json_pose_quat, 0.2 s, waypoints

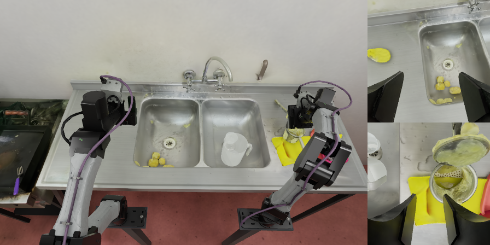R 378 -449 129, 55 5 -83, 8 -100 0, 40. L 299 258 330, 91 -15 -38, -16 -99 0, 82. Camera -190 47 964, 56 0 -83, 1 -100 1
{"right": {"position": [0.378, -0.449, 0.129], "rotation": [0.012, -0.957, -0.039, -0.288], "gripper": 0.040}, "left": {"position": [0.299, 0.258, 0.330], "rotation": [0.044, 0.829, -0.067, 0.553], "gripper": 0.082}}

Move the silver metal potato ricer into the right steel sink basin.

{"right": {"position": [0.385, -0.453, 0.126], "rotation": [0.007, -0.954, -0.040, -0.298]}, "left": {"position": [0.299, 0.258, 0.329], "gripper": 0.083}}
